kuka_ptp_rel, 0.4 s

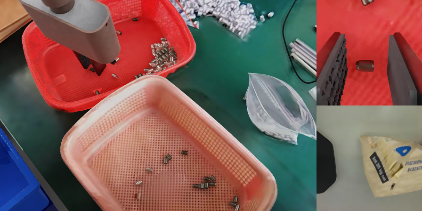R joints -53 65 89 -102 31 139 10, 421 -421 121, -2 -1 -100, -3 -100 1, 82. L joints 25 77 139 77 -47 -111 116, 466 236 32, 15 5 -99, 34 -94 1, 22. Camera 293 -164 599, 32 38 -87, 77 -64 -1

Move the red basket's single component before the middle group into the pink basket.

L: PTP_REL {A1 0.08, A2 -0.08, A3 -0.09, A4 0.19, A5 -0.03, A6 -0.05, A7 -0.09}
L: GRIP(11.4)
